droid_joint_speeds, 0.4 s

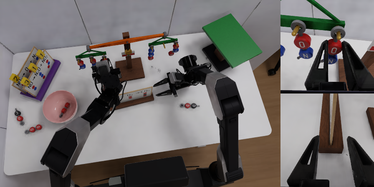R joints 9 134 -86 28 73 -78, 381 -106 66, -10 95 -29, 99 10 1, 39. L joints -37 120 -74 -32 41 -12, 488 101 196, 98 8 -21, 9 -100 3, 23. Camera 84 16 944, 32 -5 -95, -15 -99 0

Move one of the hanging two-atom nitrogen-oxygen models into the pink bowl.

[0.00, 0.00, 0.00, 0.00, 0.00, 0.00, 0.60, -0.06, -0.10, 0.14, -0.03, 0.05, -0.02, 1.00]
